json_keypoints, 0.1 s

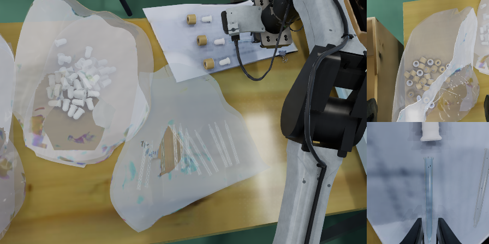R 556 -335 32, 29 4 -96, 95 11 29, 14. L 279 291 314, 50 -1 -87, -1 -100 0, 98. Camera 9 -5 707, 44 -20 -88, -9 -98 18
{"right": {"points": [521.1, -339.6, 146.4, 539.5, -337.2, 26.6, 572.1, -333.4, 36.6]}, "left": {"points": [219.2, 292.0, 417.8, 278.2, 232.4, 313.7, 279.1, 350.3, 313.5]}}

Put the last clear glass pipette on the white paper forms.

{"right": {"points": [508.4, -349.3, 192.0, 531.0, -346.1, 73.0, 563.2, -342.3, 84.1]}, "left": {"points": [219.1, 292.1, 417.9, 278.2, 232.2, 313.9, 279.0, 350.4, 313.5]}}
